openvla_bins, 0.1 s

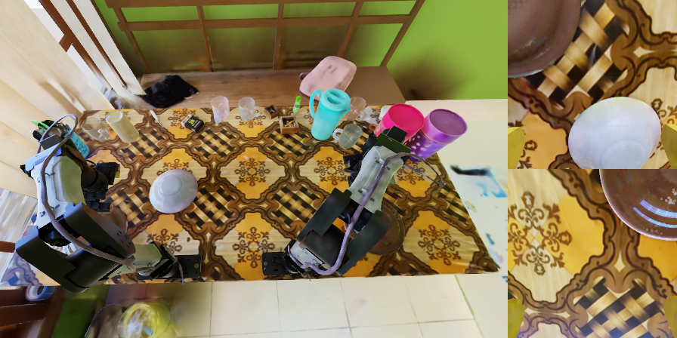R 319 44 690, 11 34 93, 3 94 -35, 94. L -453 70 679, -11 36 93, -2 -93 36, 94. Camera 782, 0 -48 -87

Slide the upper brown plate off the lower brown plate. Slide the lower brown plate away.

130 131 130 127 129 134 255 126 131 130 127 126 122 255
